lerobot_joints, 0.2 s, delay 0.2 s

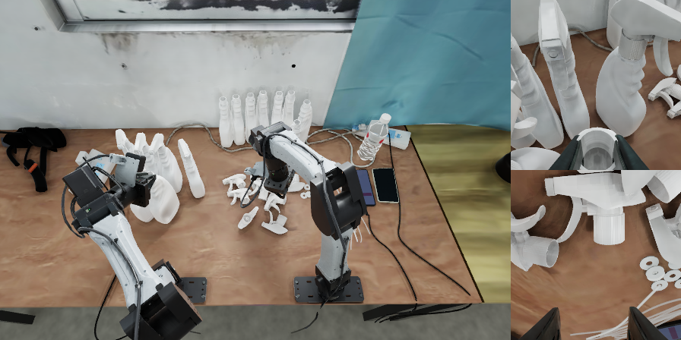R joints 29 107 88 -82 9 -36, 277 -107 121, -8 -24 -97, 91 -41 2, 42. L joints 40 51 50 -48 47 38, 252 279 244, 81 -28 -51, -31 -95 3, 20. Camera -153 -7 899, 55 -1 -84, -1 -100 1
{"right_j1.pos": 29.1, "right_j2.pos": 106.7, "right_j3.pos": 88.0, "right_j4.pos": -82.0, "right_j5.pos": 9.4, "right_j6.pos": -35.7, "right_grip.pos": 43, "left_j1.pos": 39.7, "left_j2.pos": 51.4, "left_j3.pos": 50.0, "left_j4.pos": -47.6, "left_j5.pos": 47.2, "left_j6.pos": 38.3, "left_grip.pos": 20}

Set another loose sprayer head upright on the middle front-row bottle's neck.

{"right_j1.pos": 31.1, "right_j2.pos": 111.9, "right_j3.pos": 88.4, "right_j4.pos": -79.3, "right_j5.pos": 10.3, "right_j6.pos": -34.0, "right_grip.pos": 43, "left_j1.pos": 43.4, "left_j2.pos": 53.8, "left_j3.pos": 48.8, "left_j4.pos": -48.5, "left_j5.pos": 53.9, "left_j6.pos": 46.7, "left_grip.pos": 0}
